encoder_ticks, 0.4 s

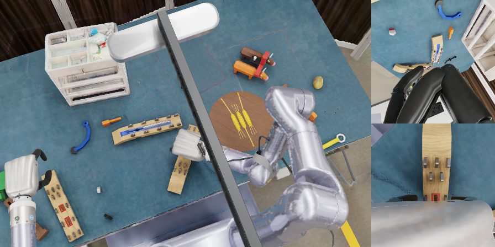R joints 66 -93 -14 -109 -44 72 -58, 308 -69 46, -7 7 -99, 61 80 1, 56, tips -17 91 123, -32 132 144, -31 74 86, -43 74 67, -58 71 57. L joints -35 -61 19 -111 66 89 7, 365 318 206, 25 -64 -73, 93 -4 35, 27, tips 20 96 117, 44 115 141, 34 77 77, 47 83 63, 62 81 51. Camera -24 59 1262, 33 -12 -94, -35 -94 0
2798,990,1887,813,1542,2869,1388,56,-17,91,123,-32,132,144,-31,74,86,-43,74,67,-58,71,57,1645,1357,2260,781,2802,3059,2130,27,20,96,117,44,115,141,34,77,77,47,83,63,62,81,51

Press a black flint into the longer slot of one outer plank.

2798,992,1889,812,1543,2869,1388,61,-17,91,123,-32,132,144,-31,74,86,-43,74,67,-58,71,57,1645,1357,2260,781,2802,3059,2130,33,20,96,117,44,114,141,34,77,77,47,83,63,62,81,51
